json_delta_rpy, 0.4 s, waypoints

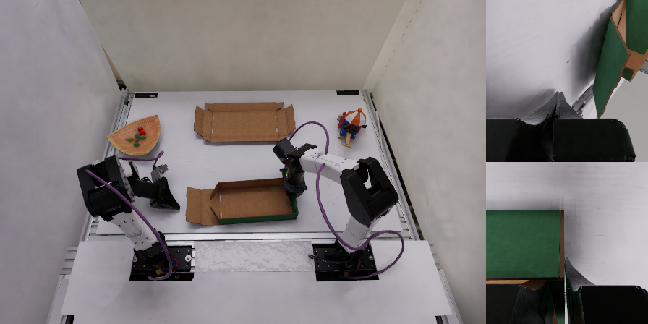R 222 -151 3, 6 -1 -100, 8 -100 1, 8. L 188 278 1, 7 -75 -66, 5 -66 75, 1. Camera -181 18 937, 51 1 -86, 0 -100 -1

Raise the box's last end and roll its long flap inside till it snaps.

{"right": {"rotation": {"roll": -0.3, "pitch": -0.1, "yaw": 0.5}, "grip": 0.00}, "left": {"position": {"x": 0.1, "y": -45.0, "z": 0.0}, "rotation": {"roll": -0.9, "pitch": -0.5, "yaw": -0.1}, "grip": 0.02}}
